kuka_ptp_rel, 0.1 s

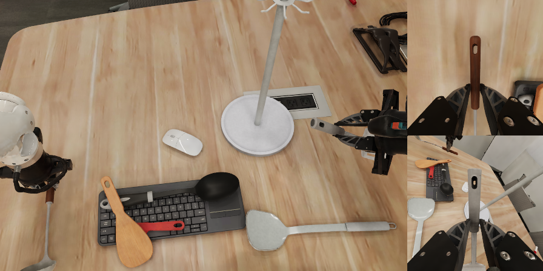R joints -147 -11 147 -114 29 9 47, 418 -299 256, 56 50 -66, 83 -28 49, 19. L joints -18 -54 61 -69 -148 50 17, 477 331 63, 0 1 -100, 2 -100 -1, 18. Camera 95 16 800, 54 -8 -84, -14 -99 0

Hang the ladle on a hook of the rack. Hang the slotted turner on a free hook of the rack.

R: PTP_REL {A1 0.67, A2 0.83, A3 -0.19, A4 0.25, A5 4.00, A6 2.52, A7 -2.12}
R: GRIP(0.0)
L: GRIP(0.0)
